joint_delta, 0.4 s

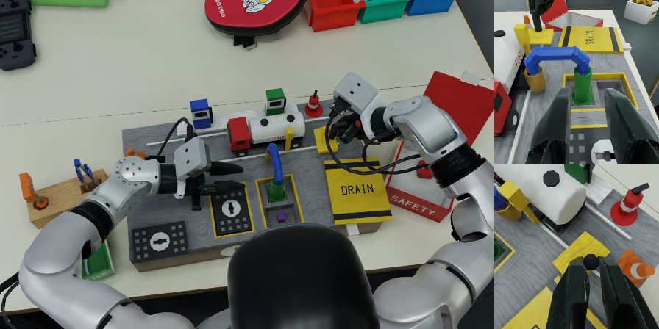R joints -56 -65 36 4 53 62 35, 362 -165 151, 47 45 -76, 69 -73 -1, 11. L joints -68 62 -91 10 -73 -19 -52, 289 22 152, 1 -96 -28, -100 -1 0, 24. Camera -55 55 849, 46 -7 -88, -14 -99 0

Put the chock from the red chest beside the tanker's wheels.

R458552547574446462538489 L500500500500500500500501
